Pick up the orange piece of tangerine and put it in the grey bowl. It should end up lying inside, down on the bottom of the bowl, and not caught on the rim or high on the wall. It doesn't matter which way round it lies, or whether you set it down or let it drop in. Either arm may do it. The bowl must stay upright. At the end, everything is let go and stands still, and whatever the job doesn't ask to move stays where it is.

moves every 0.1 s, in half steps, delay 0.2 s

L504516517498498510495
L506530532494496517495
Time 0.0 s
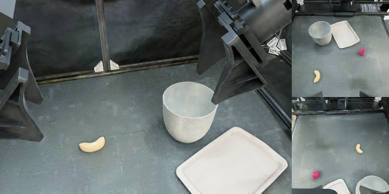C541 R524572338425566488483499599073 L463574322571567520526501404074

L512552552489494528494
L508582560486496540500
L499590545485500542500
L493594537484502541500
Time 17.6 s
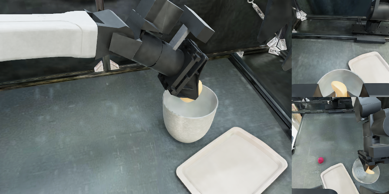C541 R548559343425565488483499599073 L528604369577559524529500404021

L502504499
L502506499
L504512499
L504512499
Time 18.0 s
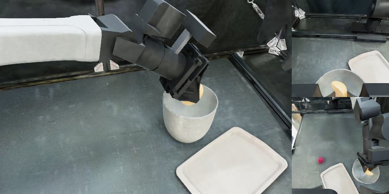C541 R548559343425565488483499599073 L529606369577559523529500404021

L502512499
L502512499
L500512498
L500510500
L500508500
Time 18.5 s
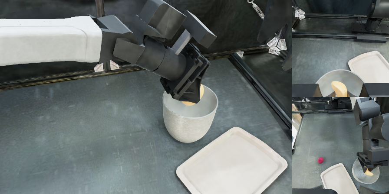C541 R548559343425565488483499599073 L529606369577559523529500404021

L500508500
L500506502
L500504502
hold
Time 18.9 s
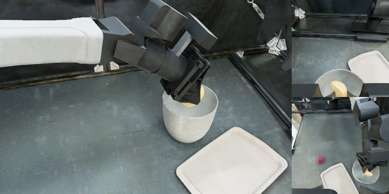C541 R548559343425565488483499599073 L529607369577560524530500405021

hold
hold
L500498500498500500516
L500498500498500500516
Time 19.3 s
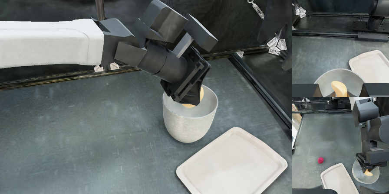C541 R548559343425565488483499599073 L529607369576560525531500405021

L500498500498500500510
hold
hold
hold
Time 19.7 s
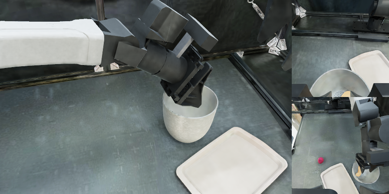C541 R548559343425565488483499599073 L529607369576560525531500405037

hold
L498470500
L494444499
L473410493
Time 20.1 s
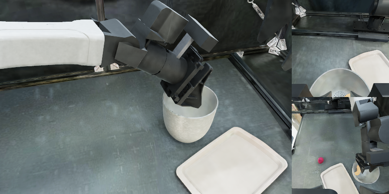C541 R548559343425565488483499599073 L529608369576560525531500405037

L451386484
L415386470
L392366463
L414378474503500495537
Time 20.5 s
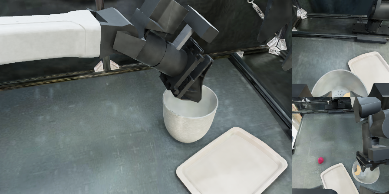C541 R548559343425565488483499599073 L527602368575562524531500405037

L439398487506500491537
L458434494504502493524
L457468489
L463470491
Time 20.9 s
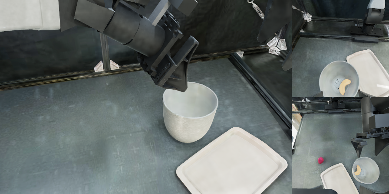C541 R548559343425565488483499599073 L516588364575561525532500405075

L467454492503504495500
L471436493507504489500
L471426493507504487500
L471428493507504487500
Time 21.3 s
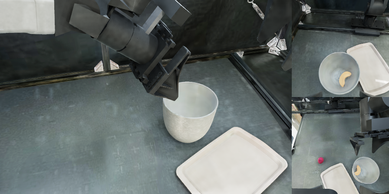C541 R548559343425565488483499599073 L512592363572565524533499406074

L480434497507504487500
L486442499507504487500
L490446500507504489500
L490448500507504489500
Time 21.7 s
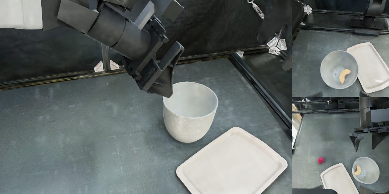C541 R548559343425565488483499599073 L510590362572564525533499406074

L490446500507504489500
L490446500507504489500
L492450498507504489500
L496460499504504491500
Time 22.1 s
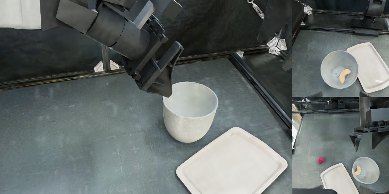C541 R548559343425565488483499599073 L509589362573564525533499406074

L500478500503504495500
hold
L500512498
L500514498
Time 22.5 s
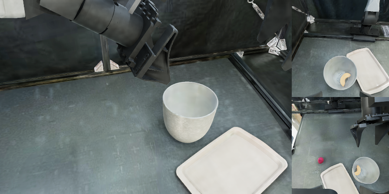C541 R548559343425565488483499599073 L509581362577559526531500405074

L498514500
L498514500
L500512500
L500508500
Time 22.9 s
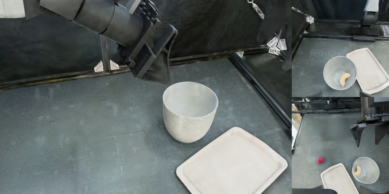C541 R548559343425565488483499599073 L508582362577559525531500405074

L500508500
L500508500
L500508500
L500508500
L500508500
L500508500
L500508500
L500506500
L500506500
L500506500
L500506500
L500506500
L500506500
L500506500
L500506500
L500506500
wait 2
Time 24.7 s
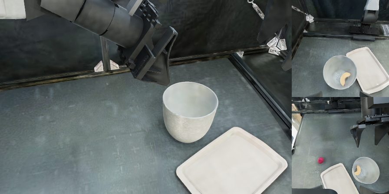C541 R548559343425565488483499599073 L508583362576560525531500405074

hold
hold
hold
hold
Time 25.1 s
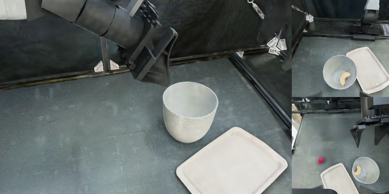C541 R548559343425565488483499599073 L508583362576560525531500405074

done
